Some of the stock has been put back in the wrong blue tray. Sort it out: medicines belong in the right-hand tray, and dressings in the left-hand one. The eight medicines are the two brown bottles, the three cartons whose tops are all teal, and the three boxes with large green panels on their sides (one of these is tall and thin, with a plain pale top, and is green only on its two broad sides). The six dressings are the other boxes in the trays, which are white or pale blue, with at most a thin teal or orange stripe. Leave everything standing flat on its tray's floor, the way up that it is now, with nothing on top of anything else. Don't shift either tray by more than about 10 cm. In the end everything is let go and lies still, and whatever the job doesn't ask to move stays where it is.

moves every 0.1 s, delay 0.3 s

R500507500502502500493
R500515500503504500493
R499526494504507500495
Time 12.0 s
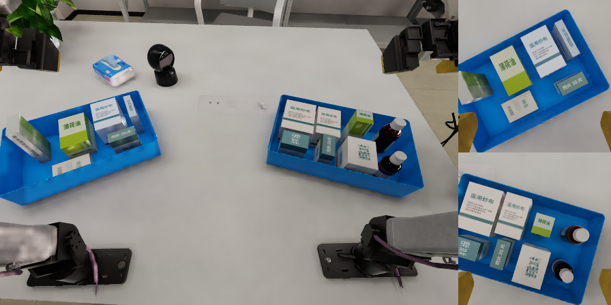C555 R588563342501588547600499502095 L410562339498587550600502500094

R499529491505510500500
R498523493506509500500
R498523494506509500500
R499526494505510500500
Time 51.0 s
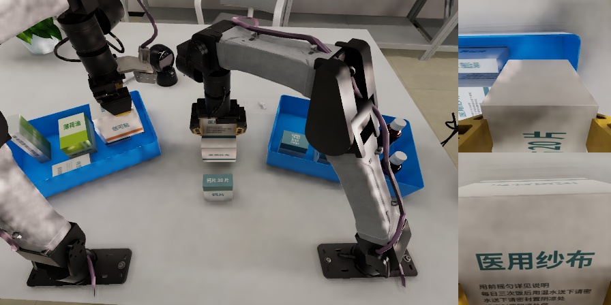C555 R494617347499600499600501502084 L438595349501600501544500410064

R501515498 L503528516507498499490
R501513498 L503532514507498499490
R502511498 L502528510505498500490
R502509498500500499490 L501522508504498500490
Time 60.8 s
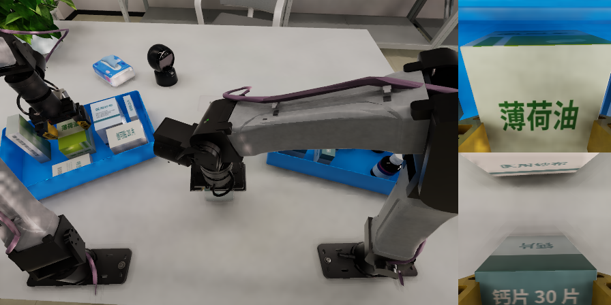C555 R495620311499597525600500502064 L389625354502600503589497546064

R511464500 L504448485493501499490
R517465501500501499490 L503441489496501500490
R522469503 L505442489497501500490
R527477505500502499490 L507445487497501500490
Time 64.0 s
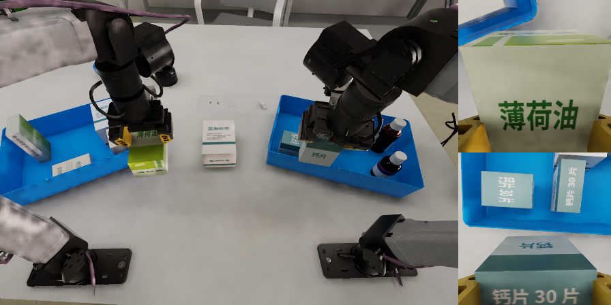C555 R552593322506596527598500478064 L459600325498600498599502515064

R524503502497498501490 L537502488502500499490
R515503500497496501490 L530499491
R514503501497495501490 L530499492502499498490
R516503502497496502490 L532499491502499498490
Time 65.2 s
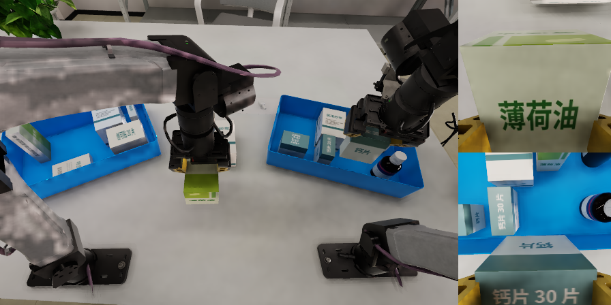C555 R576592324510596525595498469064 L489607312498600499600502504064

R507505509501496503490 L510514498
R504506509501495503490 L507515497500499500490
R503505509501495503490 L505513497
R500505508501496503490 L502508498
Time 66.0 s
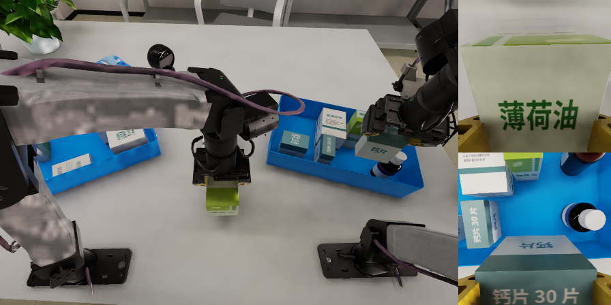C555 R585592325510596525595498468064 L498616309500600501600500502064

R498509505499497503490 L494509496499499503490
R497508506500497503490 L495506497
R496506506500497503490 L496503498
R496504507501497503490 L497501498
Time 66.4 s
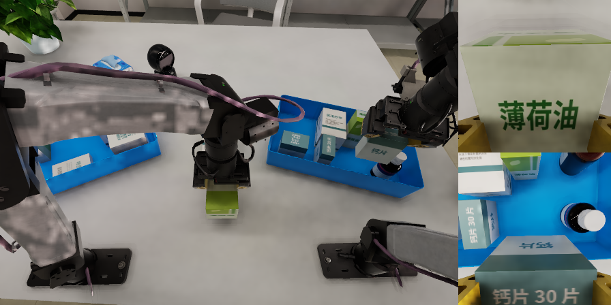C555 R586594325510596524595498468064 L498618308499600500600501502064

R496503507501497503490 L496501499
R496504506500497503490 L496501499
R495504506500497503490 L496501498
R495504506500497503490 L496501498
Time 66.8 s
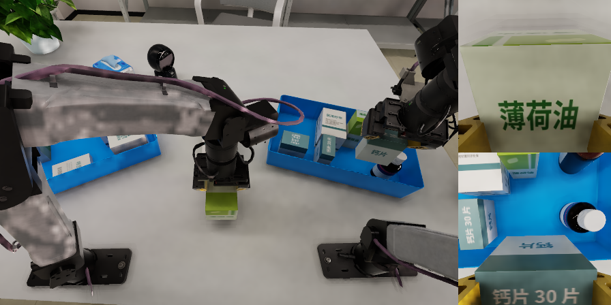C555 R586595325511597524595497468064 L498619308498600500600502502064

R495504506500497504490 L496501498
R495504506500497504490 L496501498
R495504506500497503490 L496501498
R496504506500497503490 L496500499
R496504506500497503490 L497500499
R495504506500497503490 L497499500
R495504506500498503490 L497499500
R495504506500498503490 L498499500
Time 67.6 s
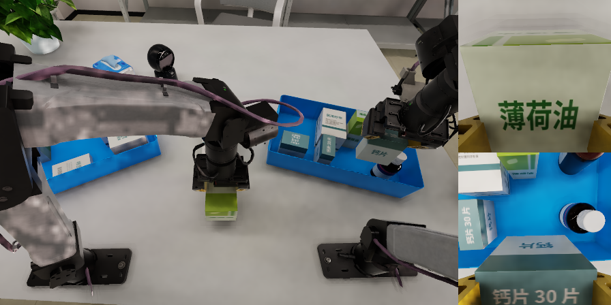C555 R586595325511597524595497469064 L497620307498600499600502503064

R495504506500498503490 L497499500
R495504506500498504490 L497499500
R495504506500498504490 L498499500
R495504506500498504490 L498499500
R495504506500498503490 L498499500
R495504506500498503490 L498499500
R495504506500498503490 L498498500
R495504506500498503490 L498499500
R495504506500498504490 L498499500
R495504506500498504490 L498498500
R492510509501498504490 L500502501501500500490
R489516511501498503490 L501505502501500499490
R490524513502498503490 L502508502502500498490
R492527515503498503490 L502510502
R494535516504499503490 L502509502
R494539517505499503490 L502506502
R494531516506499503490 L502503503
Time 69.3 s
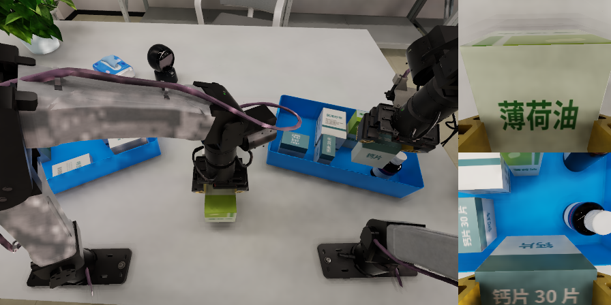C555 R585600325510597523595497469064 L497622307497600499600503503064

R494528513505498503490 L502502503
R494527511505498503490 L502502502
R494525506503498503490 L501502502
R494519503501498503490 L500502502
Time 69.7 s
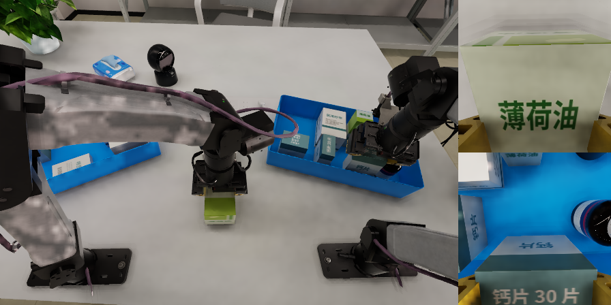C555 R585611325510597522595497469064 L497625307498600500600502503064

R494509506502498503490 L499502501
R494504506502498503490 L499502501
R494503505501498503518 L499501501501500500527
R494503504501498503518 L499501501501500500527
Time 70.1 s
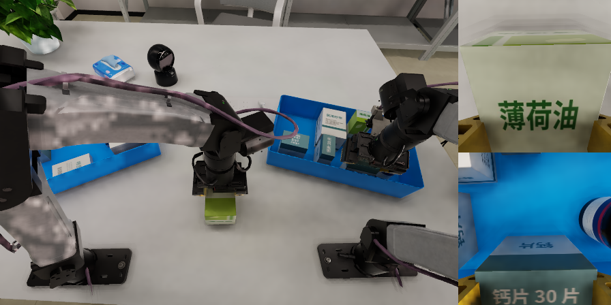C555 R585619324510597522595497468064 L497625307498600500600502503064

R494503504501498503516 L499501501501500500523
R494503504501498503500
R494503503501498503500 L500500502
R493503503501498503500 L500499502
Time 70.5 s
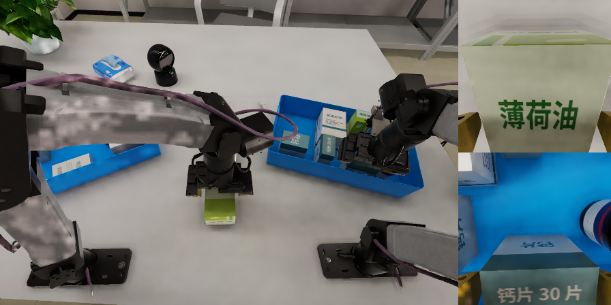C555 R585619325510597523595498468080 L496625307498600500600502503089

R494503503500498503500 L500499502
R494502503500498503500
R494496499498498503500 L496490499500500502500
R495490495497498503500 L492481497499500504500
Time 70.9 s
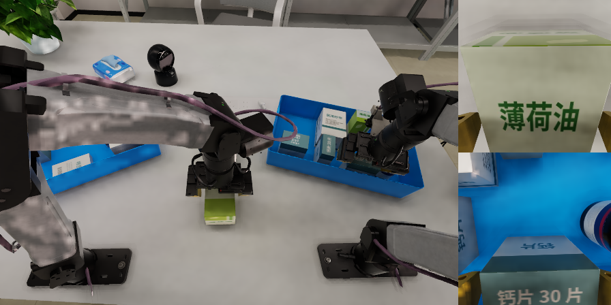C555 R585619325510597523595498469080 L496626307498600501600501503090

R495477494496498503500 L491464499499500504500
R495465497497499502500 L494449503499500503500
R493461506500499502500 L497452518502501502500
R491466511501499502500 L496462530504501502500
R490473513501499502500 L493475536504501504500
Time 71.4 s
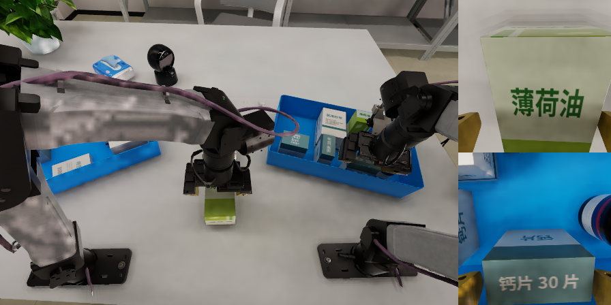C555 R585616324509597521595498469080 L496621306495600499600505503090

R488482521501499502500 L492487541504502506500
R486487529502499501500 L495494543504503507500
R486490533503499500500 L496495542504504506500
R486492535505500499513 L496494544505503505500
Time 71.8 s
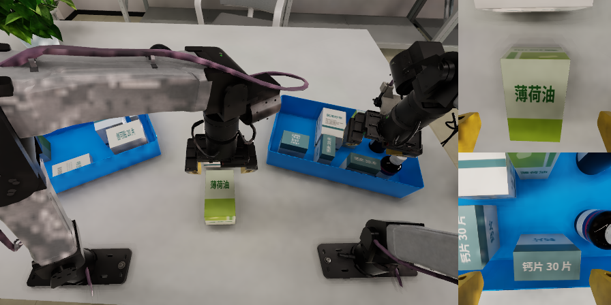C555 R583605329509596525595499470080 L497609315497600504600503505090

R488492537506501499513 L495493544505503505500
R488493536506501499508 L495493541505503505500
R492494529505501499500 L495495529503503505500
R493495524504501499500 L495497523502503505500
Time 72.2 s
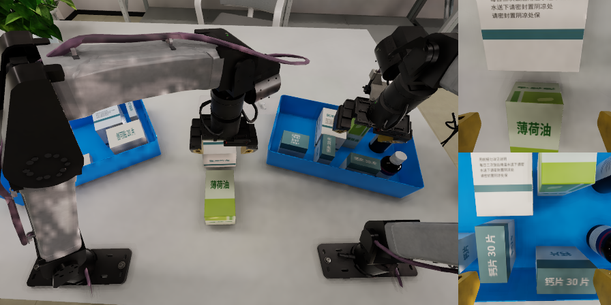C555 R579603336508596526596499472089 L498609329493599508600507505090

R494496521504501499500 L496498521502503504500
R493496521504501500500 L497498522503503503500
R494497520503500500500 L496499521503502502500
R495497518503500500500 L497498518502502502500
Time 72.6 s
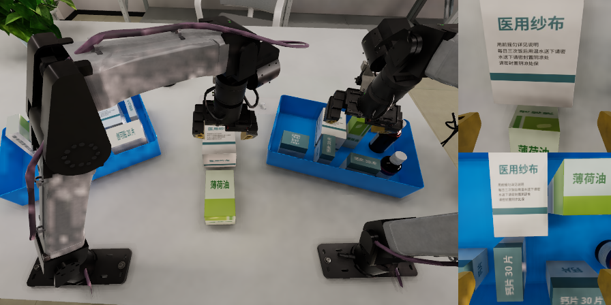C555 R577602343510595528596499471092 L498608338490599512599509505090

R495496516 L498498515502502502500
R495497514 L498500513502502502500
R495498514 L497503511
R495499514 L497504511
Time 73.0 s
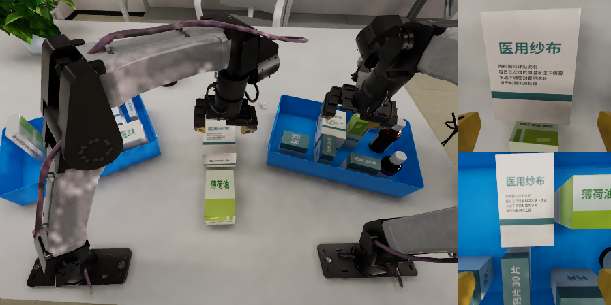C555 R576602346510595529596499471092 L498608343489598514599510504090

R495499514 L497505513
R495498513 L498503512
R496497512 L499500511
R496497510 L500498509
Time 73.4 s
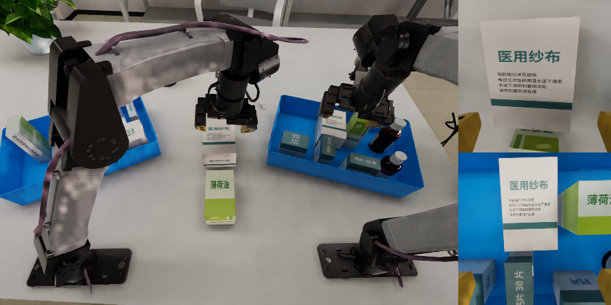C555 R575603348510595529596498471092 L498610344488598514599512504090

R497497509 L500498508
R497497509 L500498508
R497497509 L500498508
R497497509 L500498508
R497497509 L500498508
R497497508 L500498507
R498498505 L500499506
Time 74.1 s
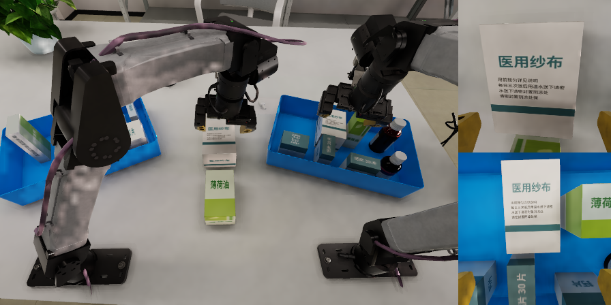C555 R575603348510595529596499471092 L498611345487598514599512504090

R499499503 L500499506
R500500501 L500499505
L500499503
hold
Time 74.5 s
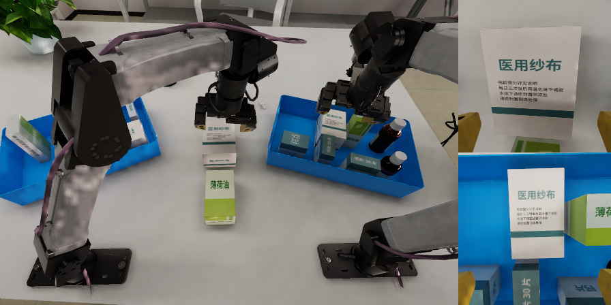C555 R574602350510595531596499471092 L498610346488598515599512503090

hold
hold
L498502501500500500493
L496505502499500500493
L494507502498499499500
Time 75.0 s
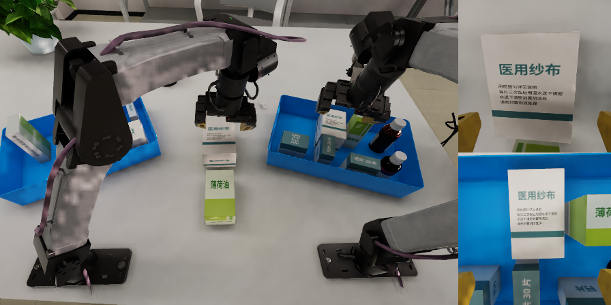C555 R574602350510595531596499471092 L498610347488598515599512503090

L493510501
L494509499497499500500
L498508498498500499511
L501508497498500498511
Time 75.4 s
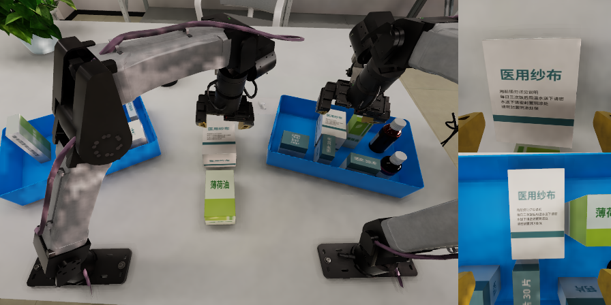C555 R574602350510595531596499471093 L497611349488598516599512504083

L501510497498500498506
L501510496
L501510496
L500510495497500498500
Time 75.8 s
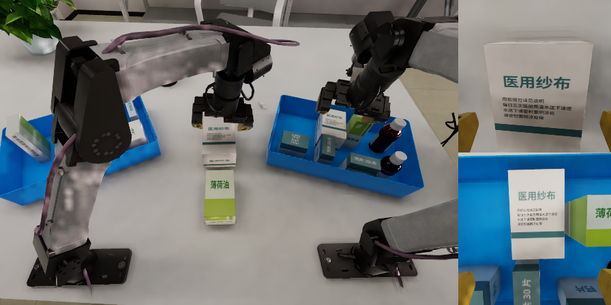C555 R574602351510595531596499471093 L496613349487598515599512504094

L500510495497500499500
L500507495498500498500
L498507494496500499500
L496508493495500499500
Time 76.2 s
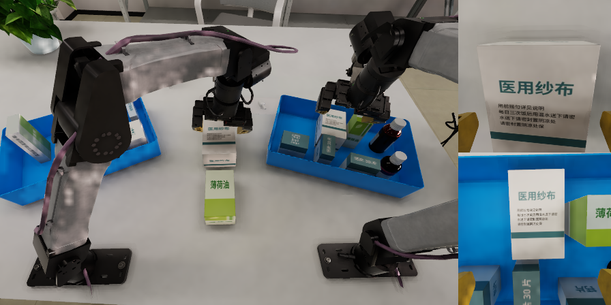C555 R574602351510595531596499471093 L496616349487598515599513504094

L495506493495500499500
L493506492494500499500
L492505491493500499500
L493503492493499498500
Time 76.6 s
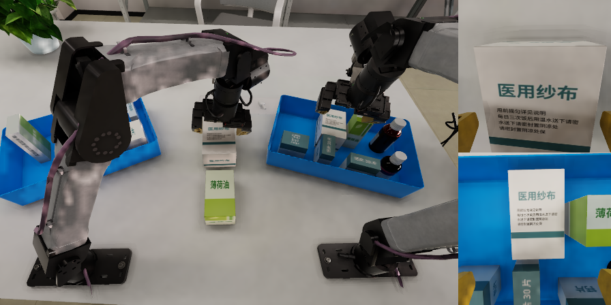C555 R574602351510595531596499471093 L495618349487598514599513504094

L492503492493499499500
L493505492493499498500
L494508491493500498500
L495508491494500498500
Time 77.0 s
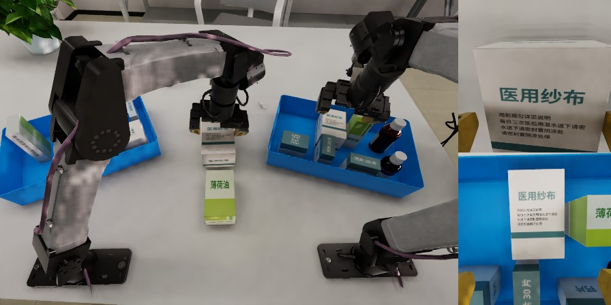C555 R574602351510595531596499471093 L494619349488599511599512504094

L498507491494500496500
L500505492493500494500
L502504493492500492500
L503503493492500491500
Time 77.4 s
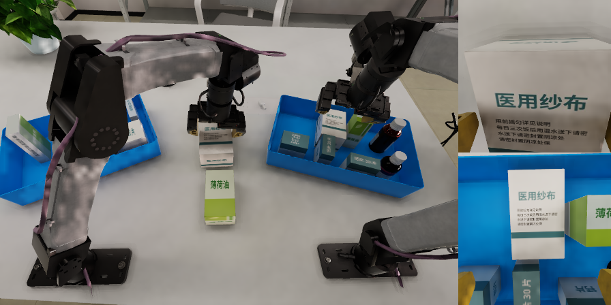C555 R574602351510595531596499471093 L492621349488599507599511504094

L504503492492500491500
L504502491493501492500
L504501491494501494500
L504500491495501496500
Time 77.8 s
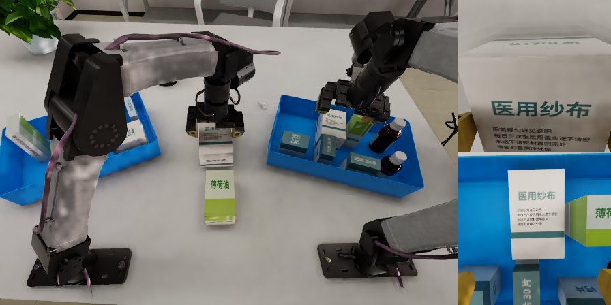C555 R574602351510595531596499471093 L492622350494600503600506504094

L503499492496500497500
L502499492497500497500
L502499493497500497500
L502500493497500498500
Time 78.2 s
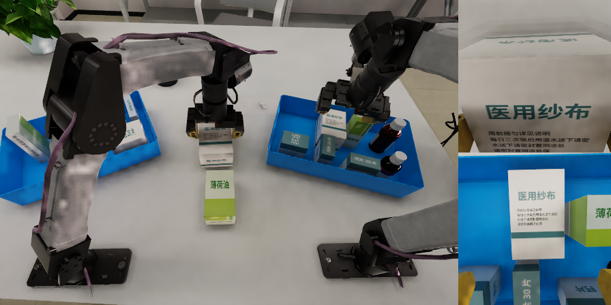C555 R574602351510595531596499471093 L492623349497600499600503504094

L502499493497500498500
L501499493497500498500
L501499493497500498500
L501499493497500498500
L501499493497500498500
L502499493497500498500
L501499494
L500499494
L500499495
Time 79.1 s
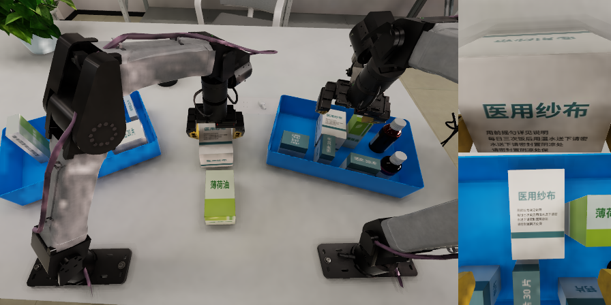C555 R574602351510595531596499471093 L493623349498600499600502504094

L500499495
L500499495
L500499495
L500499495
L500499495
L500499495
L500498496
L500498498
L500497499
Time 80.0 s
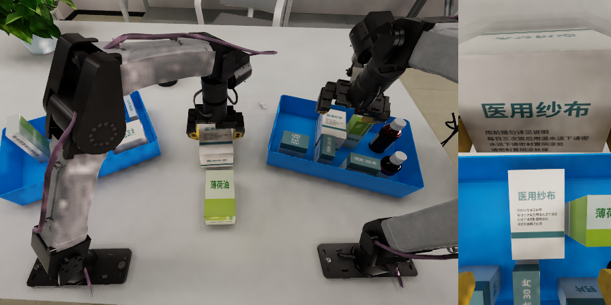C555 R574602351510595531596499471093 L493623348498600497600502503094

L500497499
R498506505502500499500 L499497499
R497511510505500500500 L499497500
R497520509505500500500 L499497500
R498528504503500500500 L500496500
